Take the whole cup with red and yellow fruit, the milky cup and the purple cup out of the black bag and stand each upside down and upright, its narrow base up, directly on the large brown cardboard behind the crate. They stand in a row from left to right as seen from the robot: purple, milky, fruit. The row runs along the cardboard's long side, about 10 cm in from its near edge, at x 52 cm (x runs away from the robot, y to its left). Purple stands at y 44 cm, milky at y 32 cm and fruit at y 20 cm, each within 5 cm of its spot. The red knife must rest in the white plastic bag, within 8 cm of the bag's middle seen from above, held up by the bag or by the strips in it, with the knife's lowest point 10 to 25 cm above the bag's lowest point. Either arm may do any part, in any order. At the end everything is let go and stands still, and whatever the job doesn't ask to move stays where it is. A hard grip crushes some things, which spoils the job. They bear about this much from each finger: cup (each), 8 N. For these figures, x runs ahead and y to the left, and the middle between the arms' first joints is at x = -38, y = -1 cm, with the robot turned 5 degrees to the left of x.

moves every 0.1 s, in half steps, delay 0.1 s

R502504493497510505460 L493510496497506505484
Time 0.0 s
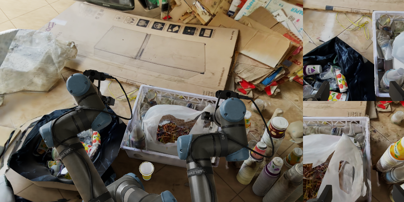C553 R574754415510588547598500478088 L450752440508588547598502480087

R503508489494520510460 L486520493492512510484
R508520473485546521460 L469548483483528523485
R511526464478564528470 L457568476477538531500
R514534451473584538486 L442586468471550539500
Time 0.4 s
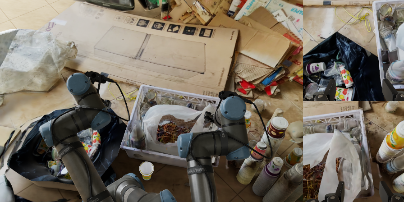C553 R575756412511591539592506460051 L446757438504592540595509469071

R516536448471590541493 L438590467468554543500
R515538445470596543500 L433596466466558546500
R515538447470594543500 L436596467466558546500
R513544445472594542500 L434596468466558544500
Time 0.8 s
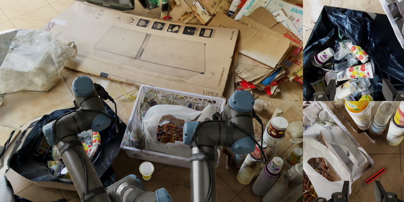C553 R578763402502599517551513415040 L434774431488597522573523436071

R513550447472594542500 L434594468466556544500
R507580447475586538500 L432598468466556544500
R504562468483550523500 L458564482480534526500
R499534488494518508500 L484528494490514511500
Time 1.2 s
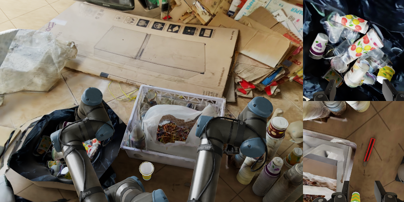C553 R580774392482598504495503400040 L422791426467594509539522411071

R501498502
hold
hold
hold
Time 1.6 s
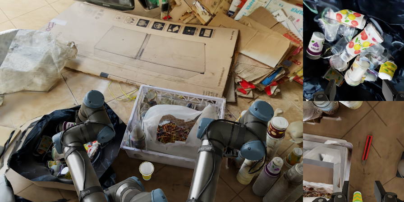C553 R580776392481598503491502400040 L421793425465593508536521409071

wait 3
R497518497 L496510499499506502500
R496536493499504498500 L491520496495510505500
R490584484499508496500 L478546493487520512500
R484614479498512494500 L466564490482526517500
R478646473498514494500 L462578489478532520500
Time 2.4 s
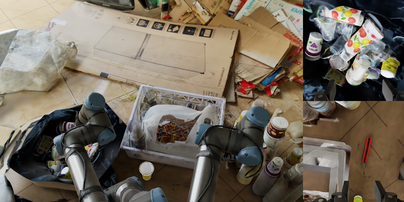C553 R579785390482598503488501401040 L419798425461592507527518406071

R500500500500500500500 L500500500500500500500
R500500500500500500500 L500500500500500500500
R514426521502494501500 L502490501
R499512502 L490524494495508505500
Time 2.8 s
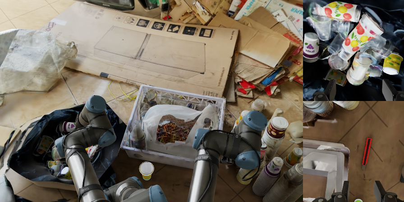C553 R579788390483598504487502401040 L417802424458591506521515403071

hold
hold
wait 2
R512500491493504498500 L491516498495506503500
R526498481488508495500 L484530496492512508500
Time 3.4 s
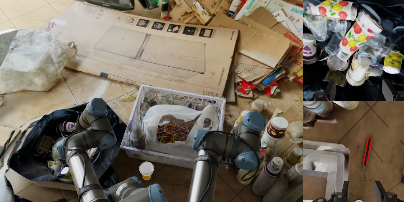C553 R579788390484599504487501401040 L416804424457590505519515403071

R543498466479514491500 L474550494485522512500
R551500458474518488500 L469560493481526515500
R540528455475528490500 L474552494483522513500
R524554457478534493500 L482538494488516509500
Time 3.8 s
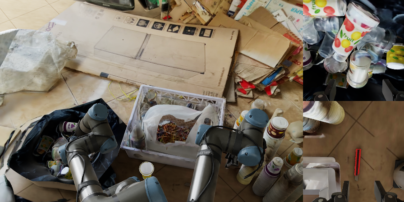C553 R586789384489599492477489403040 L411812423451587503505507400071

R499584465483536498500 L493516498495508503500
R489592472487534499500 L498508499
R478600479494530502500
R475598482497528503500
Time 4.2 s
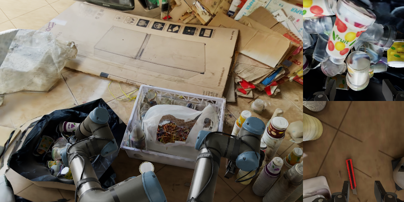C553 R586804377488598484456480412040 L410815423449586503500503400071

R468594490502516508500
R466590496506508509500
R462580506513498511500
R463572510515494511500
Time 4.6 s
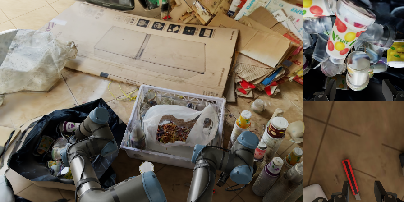C553 R581821376482598487449480416040 L410816423449586503500503400071

R471550508512492507500
R481536505510494506500
R490514503
R496506501
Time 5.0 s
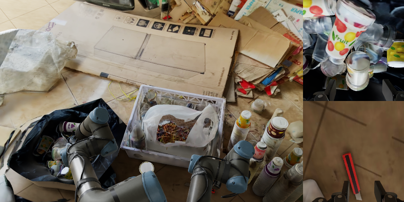C553 R576830377478597494453484413040 L410816423449586502500503400071

hold
hold
R497518503505494497500 L492510500
R495534505509488494500 L484522500502498501500
R492564510517476485500 L469546500
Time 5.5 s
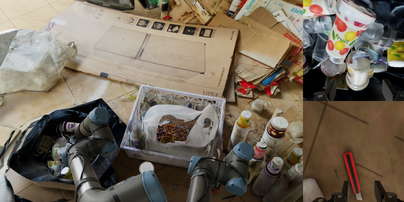C553 R576832378479598496455486412040 L409816423448586503500503400071

R491582515522468482500 L460560498
R489586513519472485500 L460566498
R492576510512482491500 L467562498
R493556504505492497500 L477550500
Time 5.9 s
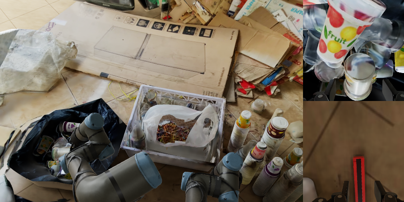C553 R574846380488599505469501405040 L402826423448585503501504400071

R496544501 L484542500
R496528501 L490530501
R496526501 L492526500
R498514501 L496514499
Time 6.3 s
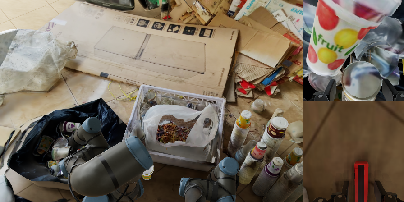C553 R573854381489599506472503404040 L399833423448585503501504400071

R500506500 L498506499
L500502500
hold
hold
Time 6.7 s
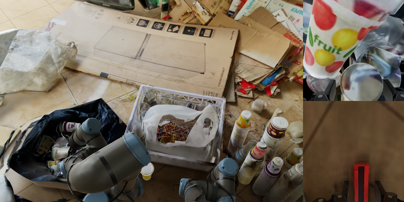C553 R573855380489599506472503404040 L398835423448585503501504400071

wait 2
R498500501500500500460 L501500498
R498498501498500501460
R500498500498500501461 L501500498500500500480
R500498500500500500477 L499500498500500500480
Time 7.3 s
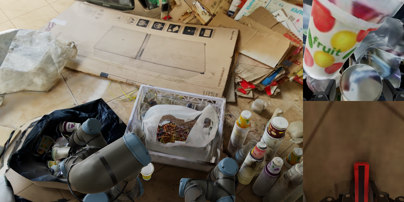C553 R573855381489599505472502404022 L398835423448585503501504400071

R499500498500500500481 L499500498500500500481
R499500498500500500481
R499500498500500500481
hold
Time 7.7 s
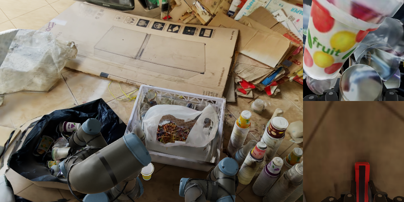C553 R573855380489599505472502404020 L399835423448585503500504400052

hold
R502484499 L500484500
R504466499 L501470502
R509434496495508505490 L502442508
